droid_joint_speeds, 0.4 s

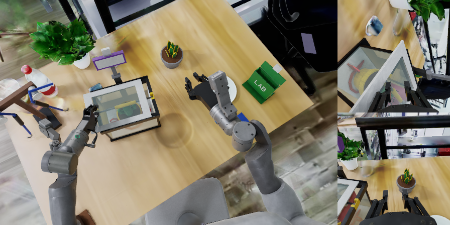R joints 2 9 -19 -120 13 45 -6, 514 -56 295, 90 34 -26, 35 -94 0, 26. L joints 1 31 -9 -112 -130 13 59, 495 285 204, 75 -25 -61, 58 -19 79, 26. Camera 177 83 1025, 31 -6 -95, -18 -98 0

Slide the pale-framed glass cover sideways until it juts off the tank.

[0.00, 0.00, 0.00, 0.00, 0.00, 0.00, 0.00, 0.64, 0.20, -0.10, -0.09, -0.27, 0.17, -0.18, -0.10, 0.64]
